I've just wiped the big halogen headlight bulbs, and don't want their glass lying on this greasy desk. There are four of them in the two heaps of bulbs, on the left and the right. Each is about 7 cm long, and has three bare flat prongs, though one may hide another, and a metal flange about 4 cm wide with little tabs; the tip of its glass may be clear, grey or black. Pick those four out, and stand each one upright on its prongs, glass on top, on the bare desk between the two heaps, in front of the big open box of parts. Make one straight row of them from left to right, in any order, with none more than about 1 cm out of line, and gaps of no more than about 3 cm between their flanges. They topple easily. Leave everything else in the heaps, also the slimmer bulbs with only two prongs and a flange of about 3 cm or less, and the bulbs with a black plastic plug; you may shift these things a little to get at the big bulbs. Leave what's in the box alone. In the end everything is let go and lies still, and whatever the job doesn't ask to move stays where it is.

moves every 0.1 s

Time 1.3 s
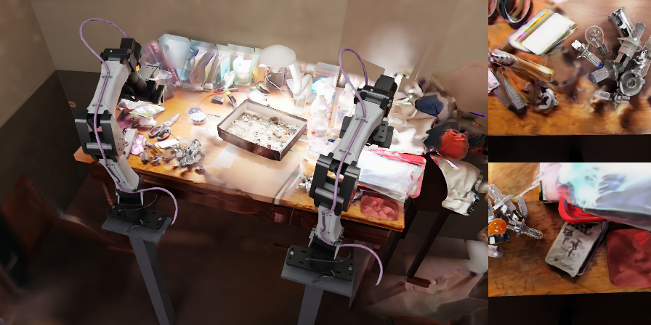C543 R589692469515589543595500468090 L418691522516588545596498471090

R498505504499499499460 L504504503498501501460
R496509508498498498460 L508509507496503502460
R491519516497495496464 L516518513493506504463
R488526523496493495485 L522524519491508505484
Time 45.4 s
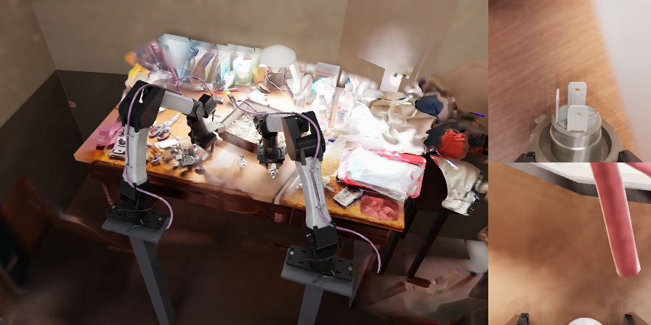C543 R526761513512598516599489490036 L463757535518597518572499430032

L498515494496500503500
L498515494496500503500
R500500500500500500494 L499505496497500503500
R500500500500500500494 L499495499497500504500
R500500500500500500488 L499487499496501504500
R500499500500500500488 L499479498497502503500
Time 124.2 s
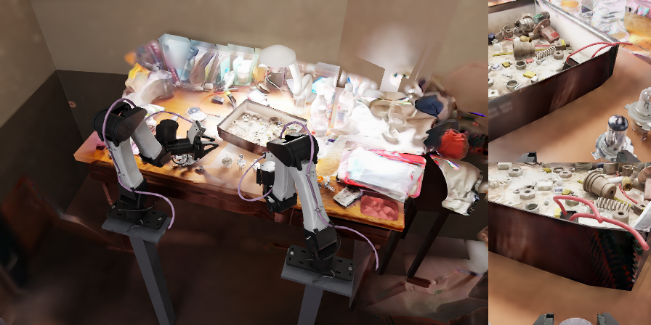C543 R523750509505520598600501495016 L474732517590519538539500408031

R500496499
R500496499
R501497499
R501497500
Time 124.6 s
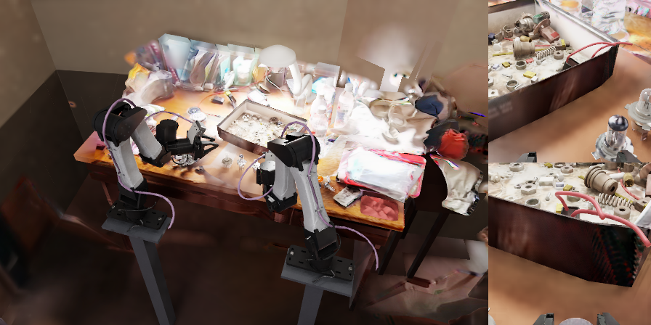C543 R523751509504522598600500496016 L474732517590519538539500408031

R501497501
R501497501
R501497501
R501497501
R501497501
R501497501
R501497501
R501497501500500500500
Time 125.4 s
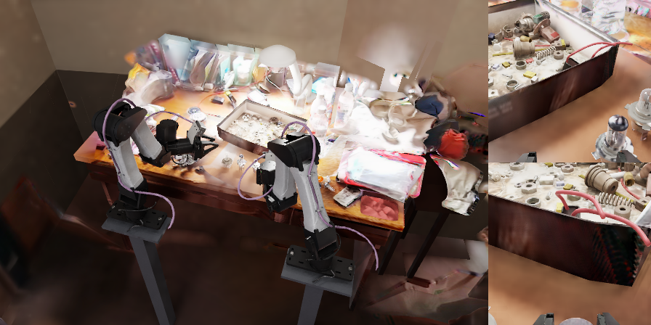C543 R523751509504522597600500496016 L474732517590519538539500408031

R501498502499500499500
R500498502498500499500
R500498503497501499500
R500499504
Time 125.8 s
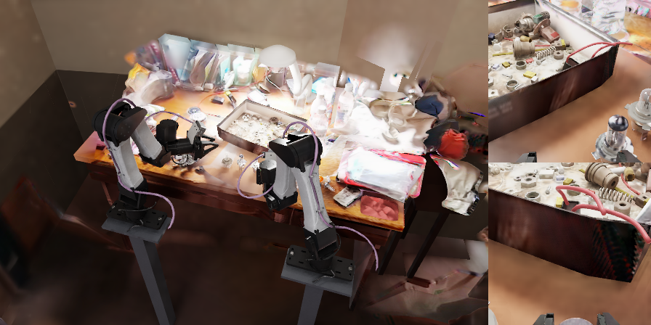C543 R523751509504524597600498496016 L474732517590519538539500408031

R499498505498501499500
R499498505
R499498505
R499498504
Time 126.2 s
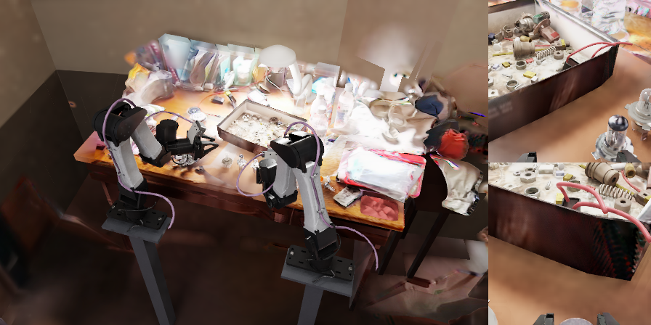C543 R523751509505527596600497496016 L474732517590519538539500408031

R499498504
R499498504
R500498503
R500498502
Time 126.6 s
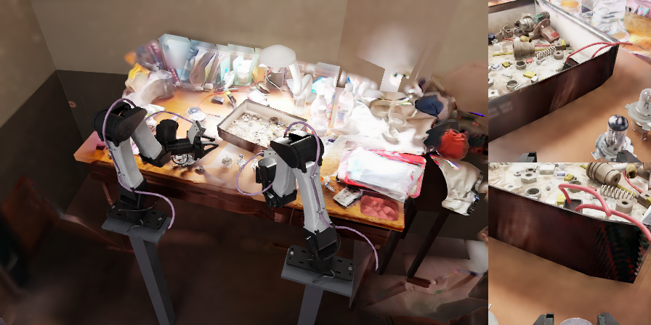C543 R522751510505527596600496496016 L474732517590519538539500408031

R500498501
R500498501
R500498501
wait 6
R500498501501500501516
R500498501501500501516
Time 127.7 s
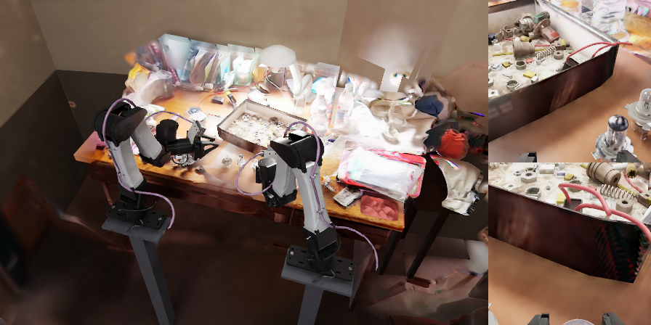C543 R522751510505527596600496496025 L474732517590519538539500408031

R500498501501500501511
R499498501
R499498501
R499498500
R499498501
R499498501
R499496498
R499494494
R499488485
R499481476
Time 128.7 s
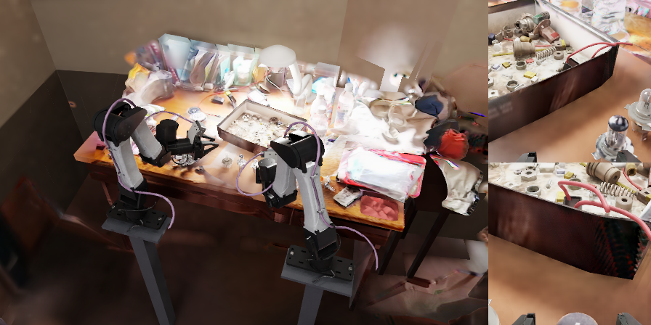C543 R522750508504527596600497497031 L474732517590519538539500408031

R495475466
R492474461
R496485469499503499500
R497494467497504498500
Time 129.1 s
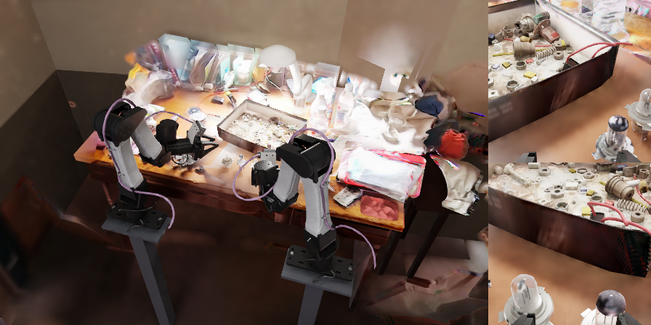C543 R517741498501524597600500499031 L474732517590519538539500408031

R498499466496505497500
R496500461496504497500
R497498465497505497500
R502499471498506497500
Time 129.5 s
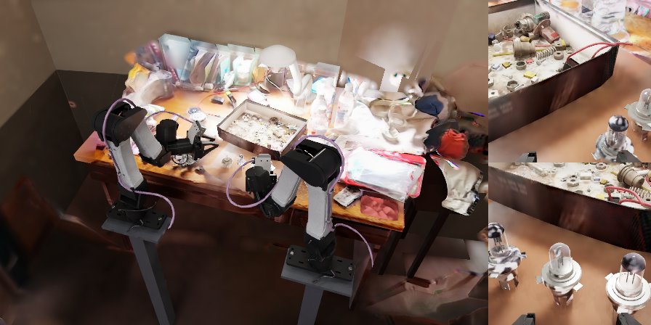C543 R512740489499526597600500500031 L474732517590519538539500408031

R505502476498506496500
R507503479499505496500
R508502482499505496500
R508501484499504497500
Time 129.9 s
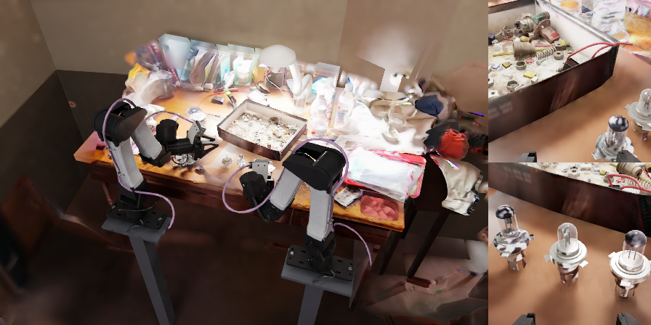C543 R510740483501527596600499499031 L474732517590519538539500408031

R507499486500504497500
R507499487500503497500
R506500486500503497500
R507499487500503497500
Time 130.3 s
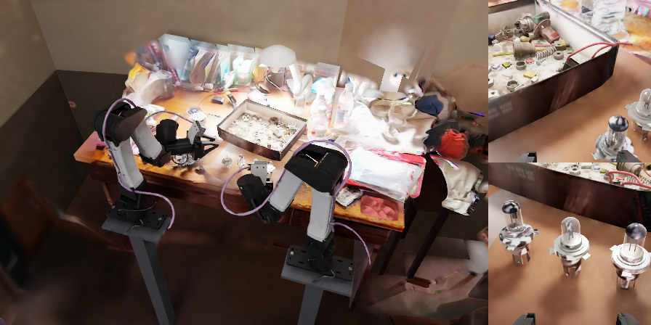C543 R509739481502527596600499498031 L474732517590519538539500408031

R507499490500503497500
R509500493500503497500
R509500495500503497500
R508500495500502497500
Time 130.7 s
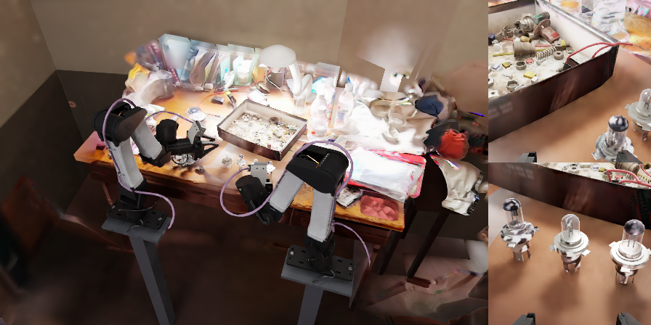C543 R510739480503527596600499498031 L474732517590519538539500408031

R508500495500502497500
R508499495500502497500
R507500496500502497500
R505500497
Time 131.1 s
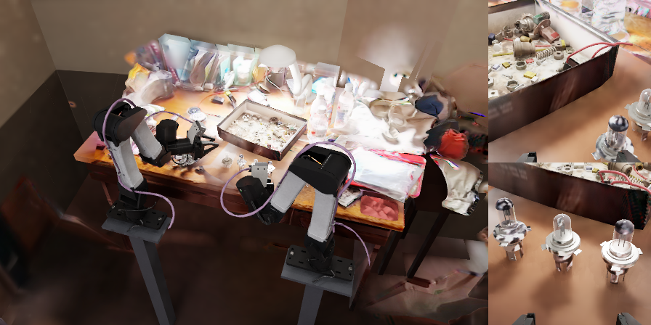C543 R511739479504526596600498496031 L474732517590519538539500408031

R503501498
hold
hold
hold
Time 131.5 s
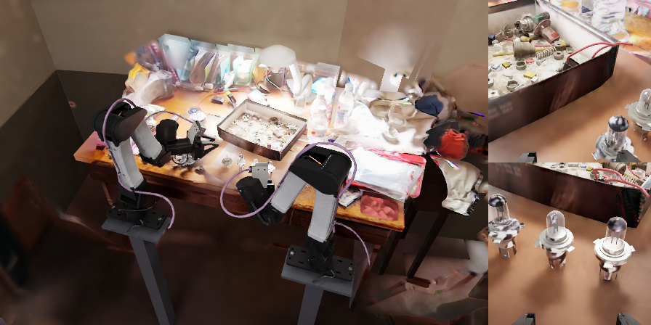C543 R512739478506527596600496495031 L474732517590519538539500408031

hold
hold
hold
hold
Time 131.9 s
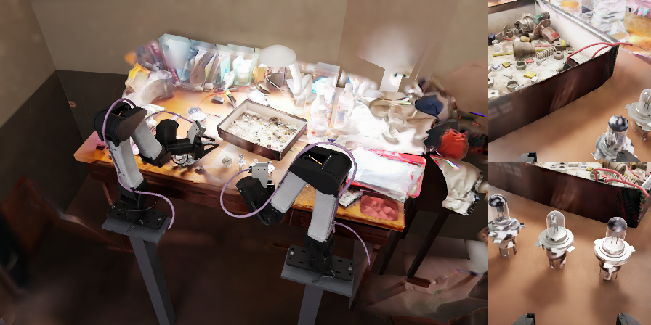C543 R512739478506527596600496495031 L474732517590519538539500408031

hold
hold
hold
hold
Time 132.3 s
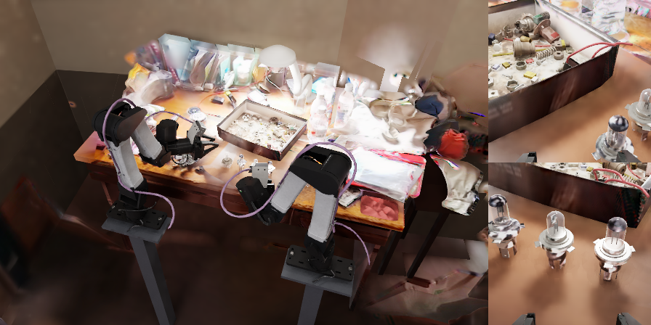C543 R512739478506527596600496495031 L474732517590519538539500408031

hold
hold
hold
hold
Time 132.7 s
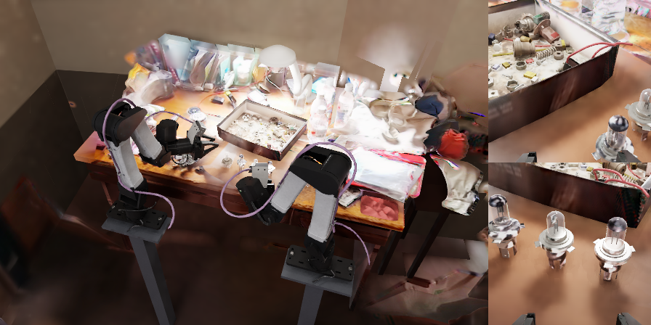C543 R512739478506527596600496495031 L474732517590519538539500408031

done
